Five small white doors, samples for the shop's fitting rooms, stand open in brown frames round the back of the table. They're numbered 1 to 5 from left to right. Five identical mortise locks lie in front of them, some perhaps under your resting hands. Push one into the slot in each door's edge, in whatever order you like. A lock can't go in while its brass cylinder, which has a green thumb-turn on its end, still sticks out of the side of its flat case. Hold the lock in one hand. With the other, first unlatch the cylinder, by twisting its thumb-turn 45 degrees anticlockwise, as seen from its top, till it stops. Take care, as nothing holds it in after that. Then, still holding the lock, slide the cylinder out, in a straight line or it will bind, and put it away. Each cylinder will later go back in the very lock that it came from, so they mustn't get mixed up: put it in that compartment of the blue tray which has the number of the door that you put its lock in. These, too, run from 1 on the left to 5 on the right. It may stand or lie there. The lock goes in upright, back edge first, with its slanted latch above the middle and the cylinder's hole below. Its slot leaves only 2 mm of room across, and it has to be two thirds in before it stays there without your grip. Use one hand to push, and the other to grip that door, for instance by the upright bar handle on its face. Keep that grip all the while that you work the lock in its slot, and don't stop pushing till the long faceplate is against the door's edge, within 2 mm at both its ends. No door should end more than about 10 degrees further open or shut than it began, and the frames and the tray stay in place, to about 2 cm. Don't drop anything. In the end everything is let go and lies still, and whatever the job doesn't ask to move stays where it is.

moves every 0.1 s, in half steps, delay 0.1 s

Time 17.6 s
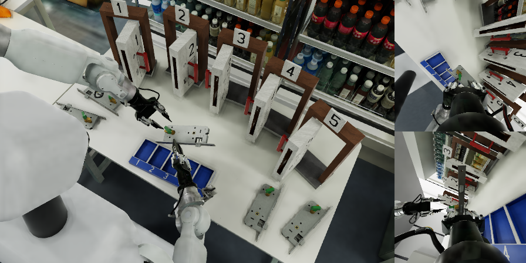C560 R475766396478500598541591509020e480757236 L468750405555583493575455549037e361625392

L494524505
L498520501
L505514497
L509514496
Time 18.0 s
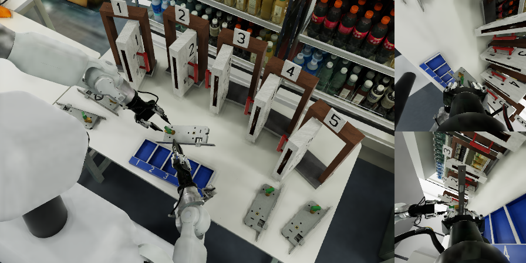C560 R475766396478500598541591509020e480757236 L468755406556582492575454548037e361628395

L510514497
L510514497
L508512498
L505508497500502500487
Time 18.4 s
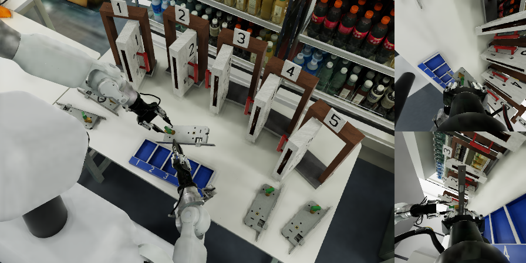C560 R475766396478500598541591509020e480757236 L469757405556582492575454547037e364629396

L502504499500502500487
L502502499500502500491
hold
hold
